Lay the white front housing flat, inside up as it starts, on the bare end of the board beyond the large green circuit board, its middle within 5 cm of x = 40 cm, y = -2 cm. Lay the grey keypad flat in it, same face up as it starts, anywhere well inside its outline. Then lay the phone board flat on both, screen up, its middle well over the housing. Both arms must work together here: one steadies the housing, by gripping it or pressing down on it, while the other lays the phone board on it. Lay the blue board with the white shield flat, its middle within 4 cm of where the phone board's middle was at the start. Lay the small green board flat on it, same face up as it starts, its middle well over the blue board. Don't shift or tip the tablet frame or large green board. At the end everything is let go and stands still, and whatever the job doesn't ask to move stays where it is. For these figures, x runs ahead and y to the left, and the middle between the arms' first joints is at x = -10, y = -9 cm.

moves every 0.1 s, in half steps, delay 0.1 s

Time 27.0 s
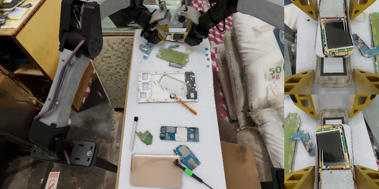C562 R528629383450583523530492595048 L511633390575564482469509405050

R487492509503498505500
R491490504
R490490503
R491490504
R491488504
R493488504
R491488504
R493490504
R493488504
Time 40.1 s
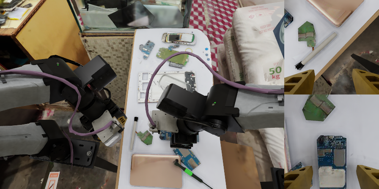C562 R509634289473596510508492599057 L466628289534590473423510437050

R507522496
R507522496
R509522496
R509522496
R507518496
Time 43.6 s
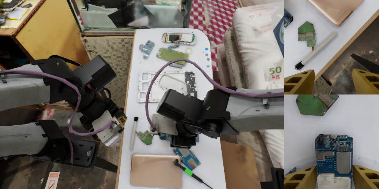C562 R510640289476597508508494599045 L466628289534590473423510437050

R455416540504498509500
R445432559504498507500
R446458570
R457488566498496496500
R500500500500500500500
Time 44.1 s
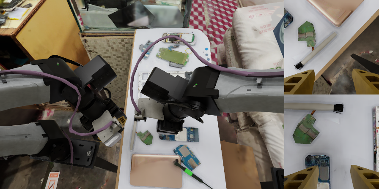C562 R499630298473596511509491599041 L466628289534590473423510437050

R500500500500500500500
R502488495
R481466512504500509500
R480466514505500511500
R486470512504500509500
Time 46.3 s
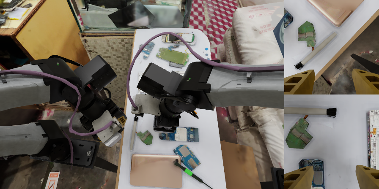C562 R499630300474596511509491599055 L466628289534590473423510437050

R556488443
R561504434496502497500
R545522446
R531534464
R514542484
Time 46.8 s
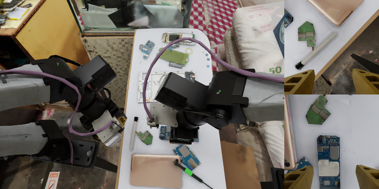C562 R509627290474596510509493599055 L466628289534590473423510437050

R505546493
R498534496
R496524497
R498520496
R504522494
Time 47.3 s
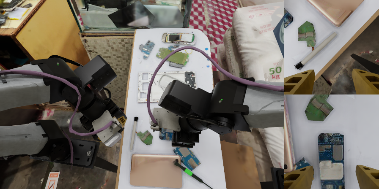C562 R509631289472595510510492599055 L466628289534590473423510437050

R505522493499500494500
R508522494499500494500
R508522494497500495500
R506520495497500495500
R505516497
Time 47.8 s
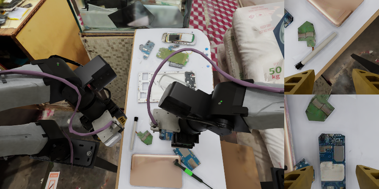C562 R510632289472596510510492599055 L466628289534590473423510437050

R502508499
hold
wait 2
R500506500
R500512500
R501522502
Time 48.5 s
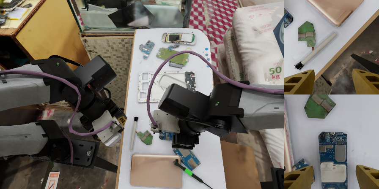C562 R510633288474596510510493599055 L466628289534590473423510437050

R501528502
R501528502
R499524503
R498516505
R496512506
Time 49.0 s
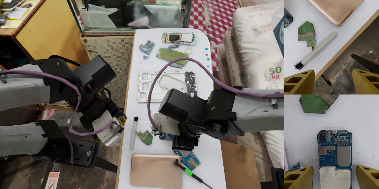C562 R511639288475596509510493599055 L466628289534590473423510437050

R498512505
R502514504499500498500
R505514502
R505514502498500496500
R505514502
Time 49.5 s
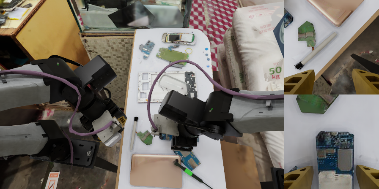C562 R510640288474596509510493599055 L466628289534590473423510437050

R505516502
R507516501
R505516502
R507516501497500495485
R509516500497500495485
R509516500497500495491
R511516499497500495500
R511516499497500495500
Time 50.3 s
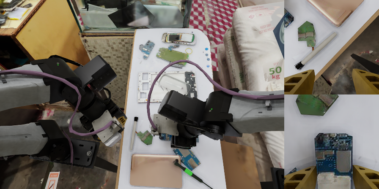C562 R510640289474596510510493599045 L466628289534590473423510437050

R511516499497500495500
R511516499499500494506
R511516499499500494500
R511516499497500495500
R511516499497500495500
R511516499497500495500
R511516499497500495500
R511516499497500495500
R511516499497500495500
R505500502499500498500
R502486504501500502500
R501472502
R501458502
R496436504
R488416508
R472412525503498505500
R462416539504498507500
R451436558503496505500
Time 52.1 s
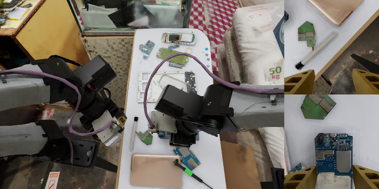C562 R508634290475596509509493599045 L466628289534590473423510437050

R450462570
R457494566498494496500
R467504555497492495500
R480516532496492496500
R488522520497492499500
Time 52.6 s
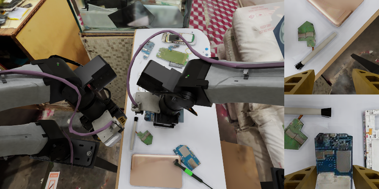C562 R497632303475596511509491599045 L466628289534590473423510437050

R496524509496494502500
R495520507498496505500
R494510505498496505500
R496504504
R494496505
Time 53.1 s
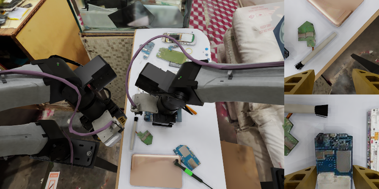C562 R498637304477597510507492599045 L466628289534590473423510437050

R496494504
R496492504
R496492504
R496494504
R496494502
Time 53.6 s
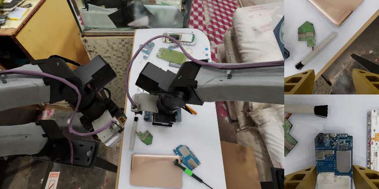C562 R498637304476597509506492600045 L466628289534590473423510437050

R496494500
R496494500
R496494502
R496494502
R498494501
R496494502
R496494502
R496494502
R498494501
R498496501
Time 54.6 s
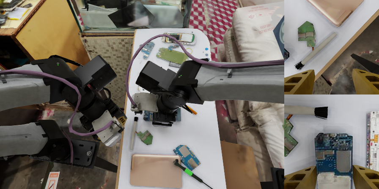C562 R497637304475596508506493600045 L466628289534590473423510437050

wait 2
R500502500
R501508502
R501514502
R501518502
R504522500
R508528498
R509528496497502495514
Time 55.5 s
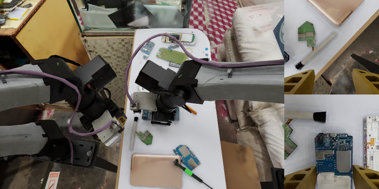C562 R496636305473596509506492600045 L466628289534590473423510437050

R513528494497502495509
R514528493496502493505
R515528495496500493500
R515528495496500493500
R514528493496500493500
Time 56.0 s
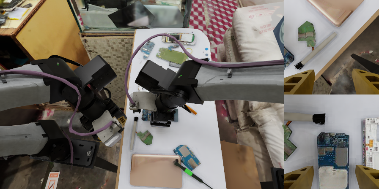C562 R495636305472596510506492599054 L466628289534590473423510437050

R514526493497502495500
R511504495
R504476496
R503438496 L506500499501500502500
R506408495 L513498498504498503500
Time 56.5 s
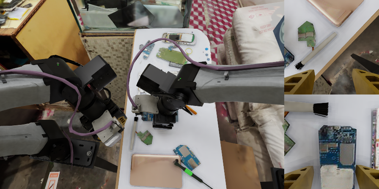C562 R498639304476597508506494600054 L466628289534590473423510437050

R528392497 L531498495508498507500
R552384496505500506500 L548496498513494509500
R595396493505500506500 L572496500520490512500
R631420490 L586496506523484515500
R661438486 L591498508525480514500
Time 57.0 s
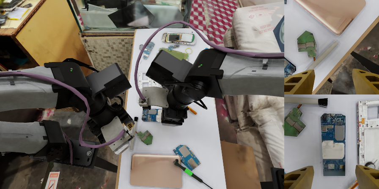C562 R507626303475596509507492599054 L472629285526593475419507441050

R666442483 L591502512527478513500
R646444483503494505500 L568524515522480509500
R623446483504490507500 L549546518518482504500
R583458483503488505500 L528552520512486501500
R558472482499488503500 L520550517508490498500
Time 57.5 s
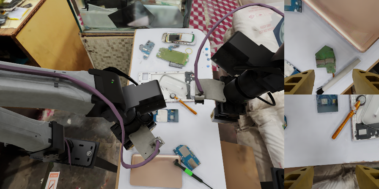C562 R538618302476596511511492599054 L485633285517598487422506438050

R529482483498490501500 L512534510504494496500
R516488483498492501500 L510520506504496496500
R506486486499494503500 L507508505504496496500
R505484488 L505506506503496496500
R504482489 L502506504
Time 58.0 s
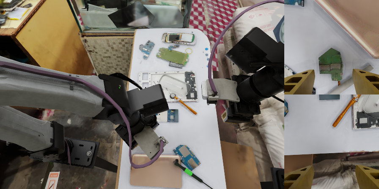C562 R543617301476597509507492599054 L487637286518598490424508436050

R504482491 L499506503
R503484492 L499506503
R502492495 L499504503
hold
hold
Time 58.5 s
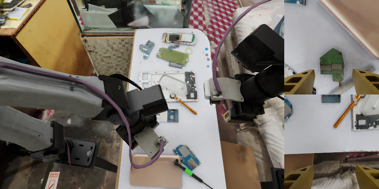C562 R543614300474596510506492599054 L487638286519598491425509435050

hold
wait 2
L500510500
L500516500
L500522500
L503522501
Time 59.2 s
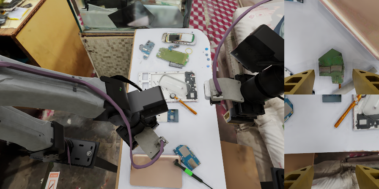C562 R543614300474596509506492599054 L487640286518598491425508435050

L505516502
L508512503
L505510502502500499500
L503512501501502502500
L497512499500500504500
